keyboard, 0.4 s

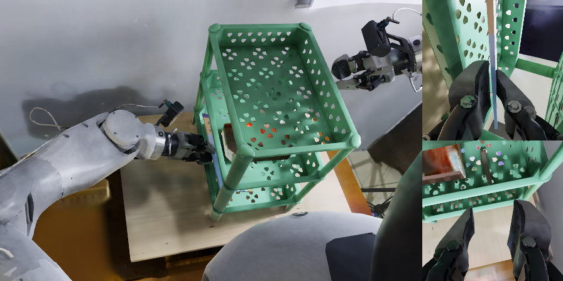R 364 566 521, -81 59 2, 2 0 100, 34. L 114 761 425, 89 42 18, 41 -91 10, 4. Camera 858, 13 85 51, 99 -15 0

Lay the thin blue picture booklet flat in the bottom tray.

L> d15 f3 w4 x4
